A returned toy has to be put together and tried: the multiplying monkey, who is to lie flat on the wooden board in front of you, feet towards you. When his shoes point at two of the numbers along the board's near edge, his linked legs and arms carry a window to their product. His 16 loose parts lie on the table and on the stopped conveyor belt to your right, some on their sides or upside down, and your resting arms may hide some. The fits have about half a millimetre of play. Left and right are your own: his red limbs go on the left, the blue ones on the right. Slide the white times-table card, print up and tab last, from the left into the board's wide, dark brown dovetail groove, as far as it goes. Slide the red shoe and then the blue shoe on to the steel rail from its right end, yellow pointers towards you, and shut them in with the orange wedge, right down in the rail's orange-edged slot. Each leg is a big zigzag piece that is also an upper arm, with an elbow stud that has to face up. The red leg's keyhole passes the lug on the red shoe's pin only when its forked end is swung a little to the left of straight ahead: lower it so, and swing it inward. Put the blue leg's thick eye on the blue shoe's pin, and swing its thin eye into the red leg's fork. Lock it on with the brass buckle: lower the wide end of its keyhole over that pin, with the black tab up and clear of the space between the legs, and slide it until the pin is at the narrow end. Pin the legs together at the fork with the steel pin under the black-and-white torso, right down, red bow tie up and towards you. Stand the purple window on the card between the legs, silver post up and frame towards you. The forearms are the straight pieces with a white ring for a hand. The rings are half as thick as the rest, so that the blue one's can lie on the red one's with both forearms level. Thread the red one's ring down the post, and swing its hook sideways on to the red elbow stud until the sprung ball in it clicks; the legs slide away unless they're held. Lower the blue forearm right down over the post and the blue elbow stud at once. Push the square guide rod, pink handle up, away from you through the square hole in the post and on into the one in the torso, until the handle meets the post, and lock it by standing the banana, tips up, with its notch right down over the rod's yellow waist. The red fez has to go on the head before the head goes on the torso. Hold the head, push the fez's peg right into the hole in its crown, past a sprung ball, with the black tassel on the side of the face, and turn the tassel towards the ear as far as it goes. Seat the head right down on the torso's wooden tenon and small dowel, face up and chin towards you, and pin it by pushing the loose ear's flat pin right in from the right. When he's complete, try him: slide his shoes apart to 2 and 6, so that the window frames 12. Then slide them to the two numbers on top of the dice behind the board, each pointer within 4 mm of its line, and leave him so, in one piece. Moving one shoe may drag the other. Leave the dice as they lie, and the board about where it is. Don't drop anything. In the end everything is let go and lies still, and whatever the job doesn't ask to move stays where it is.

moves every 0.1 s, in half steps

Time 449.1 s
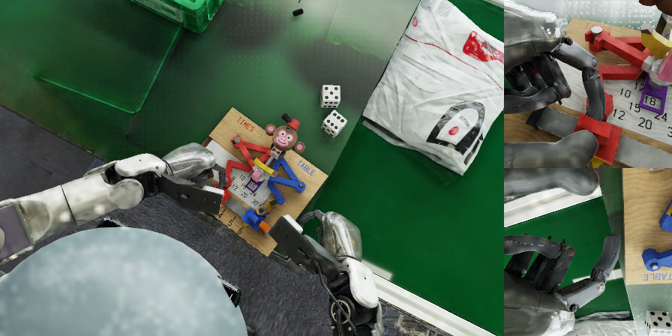C574 R525764289448584516537505593036e546736193 L482776313546581463439499421009e388733283

R547484491498492492500 L508500489
R556482482495486489500e535488499 L508500489
R574480482493486486500e545484501 L510500489
R543486493497492493500 L508500489
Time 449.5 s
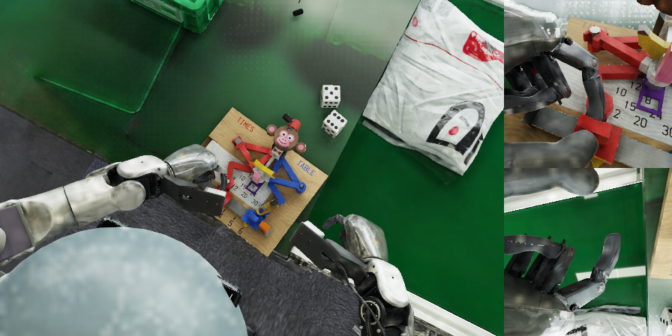C574 R536762286452588508529507595036e554734193 L483776312546581463439499421009e389734283

R545484492498492492500 L510500489
R554482483495486489500 L510500489
R573478480493486486500 L512500488
R547484491496492491500 L509500491
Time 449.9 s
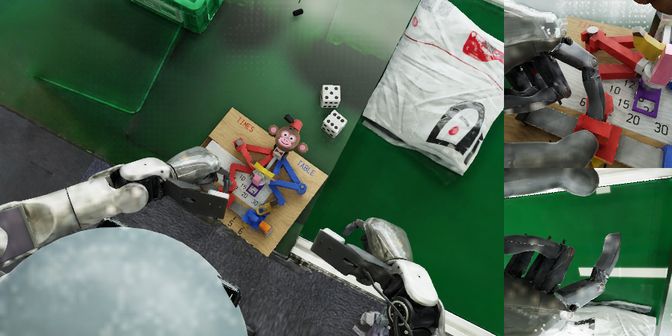C574 R546759282458591500521510597036e563729192 L484776311546581463439499421009e390734282

R547486491496492491500 L505500493
R556484482493486490500 L504500494
R567482483494488487500 L505500493
R547486491496492491500 L505500493
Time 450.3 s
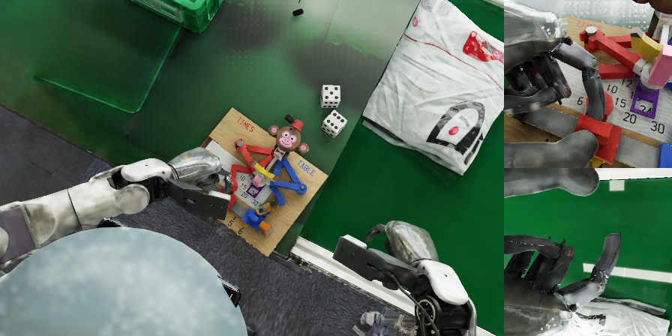C574 R557757278464593493515513598036e571724192 L485776310546581463439499421009e390734282

R536488492497492493500 L504500494
R533490491497492493500 L502500495
R536490492497494493500 L502500495
R528490493497494495500 L502500495
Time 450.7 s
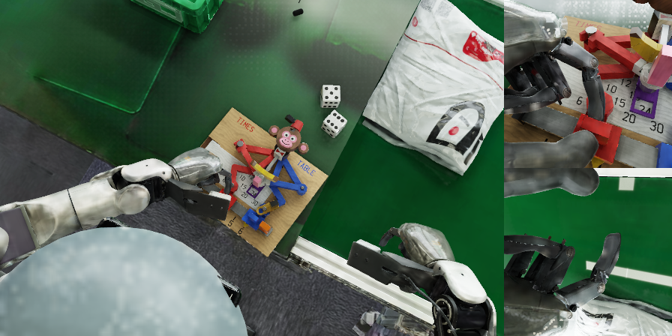C574 R563755276469594488510516598036e576720192 L485776310546581463439499421009e390734282

R522492496499496494500 L502500495
R516494497 L502500495
R513496498499496498500 L502500495
R513496498 L502500495
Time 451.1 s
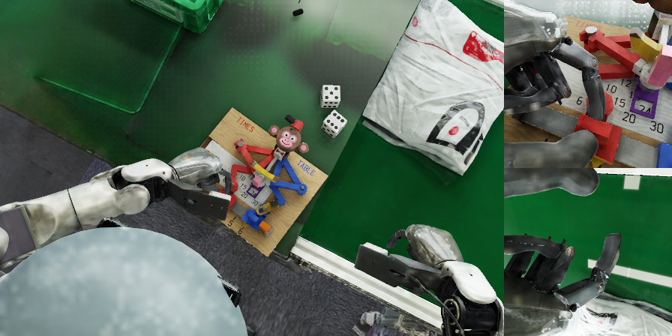C574 R566755275471595487508517598036e578718192 L485776310546581463439499421009e390734282

R513494498499498498500 L502500495
R511494499498498496500 L502500495
R511496499 L502500495
R506496499 L502500495
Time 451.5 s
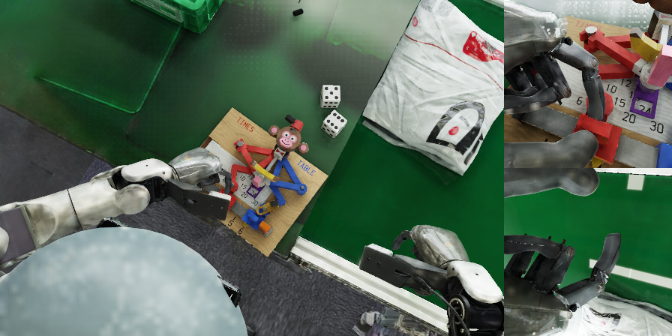C574 R568754274473595485508518598036e579717192 L485776310546581463439499421009e390734282

R503498501 L502500495
L502500495
R499496503 L502500495
R499496503 L502500495
L502500495
L502500495
L502500495
L502500495
L502500495
L502500495
L502500495
L502500495
L502500495
L502500495
L502500495
L503500492
L505500491
L508500489
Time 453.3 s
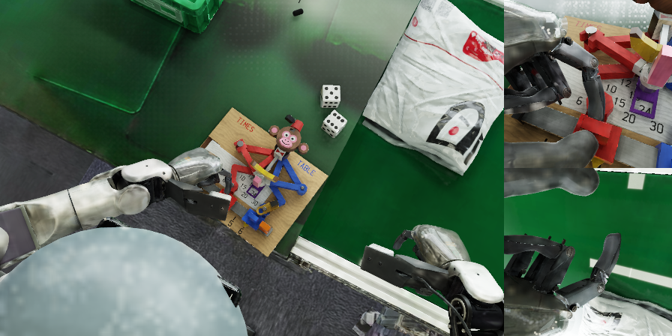C574 R569754275473595485507517598036e580716192 L485776310546581463439499421009e391734282

L510500489
L513500485
L515500484
L516500483
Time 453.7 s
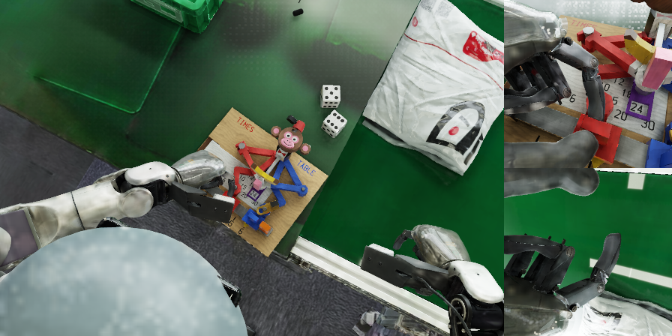C574 R569754275473595485507517598036e580716192 L487776309546581464439499421009e392734281

L516500483
L515500484
L514500487
L510500489
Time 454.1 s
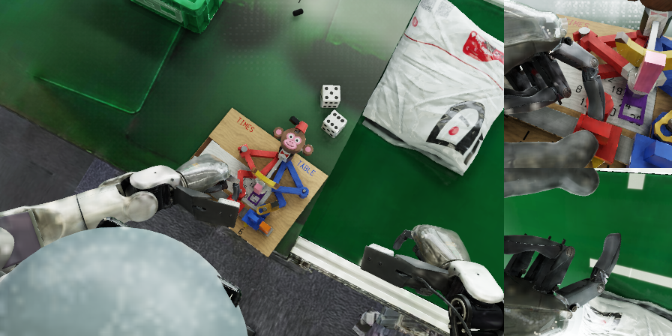C574 R569754275473595485507517598036e580716192 L489776307546581463439499421009e394735280

L510500489
L510500489
L510500489
L508500489
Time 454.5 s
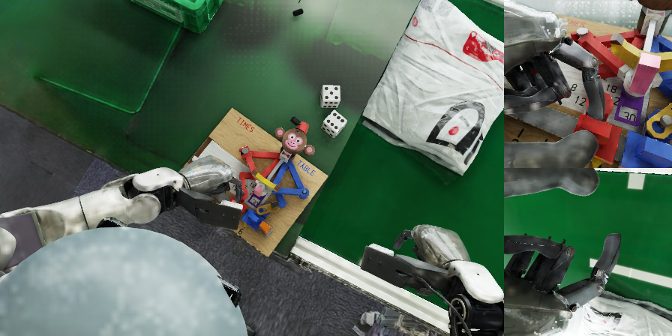C574 R569754275473595485507517598036e580716192 L491776306546581463439499421009e395735280

L508500489
L507500492
L505500493
L502500495
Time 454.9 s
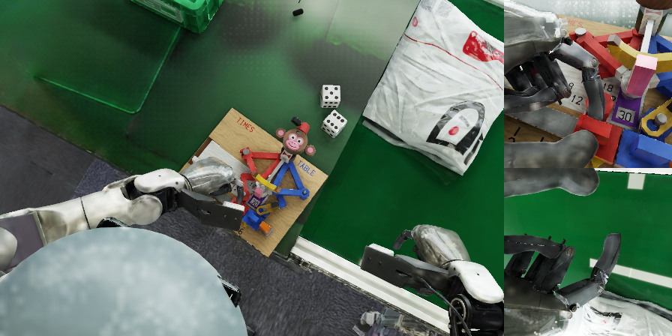C574 R569754275473595485507517598036e580716192 L491776305546581463439499421009e395735280

L502500495
L502500495
L502500495
L502500495
L502500495
L502500495
L502500495
L502500495
L502500495
L502500495
L501500497500502500514
L499500498500502500514
L499500498500502500507
L495504507
